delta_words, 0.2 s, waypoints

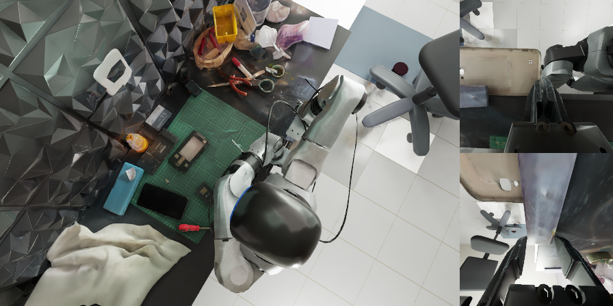R 254 911 315, 18 93 31, -86 -1 52, 41. L 174 923 137, 35 91 -21, -50 -1 -87, 1. Camera 921, 0 98 19, 100 0 0

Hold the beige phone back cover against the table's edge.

R right 7 up 13 near 5 tipnear 1 tipright 1 close 41 L close 1
